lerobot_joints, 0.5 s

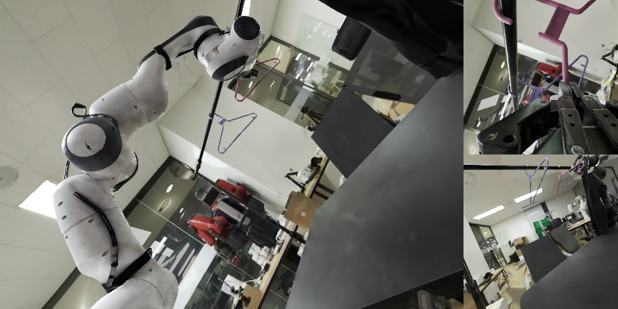R joints -38 26 16 -86 100 104 137, 774 -107 633, 64 74 19, 35 -7 -93, 6. Camera -53 -562 327, 68 71 19, 48 -23 -85
{"j1.pos": -38.5, "j2.pos": 25.6, "j3.pos": 16.2, "j4.pos": -85.6, "j5.pos": 99.8, "j6.pos": 103.8, "j7.pos": 136.7, "grip.pos": 7}

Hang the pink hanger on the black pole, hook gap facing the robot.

{"j1.pos": -38.6, "j2.pos": 24.5, "j3.pos": 16.2, "j4.pos": -86.9, "j5.pos": 100.7, "j6.pos": 104.3, "j7.pos": 136.0, "grip.pos": 0}
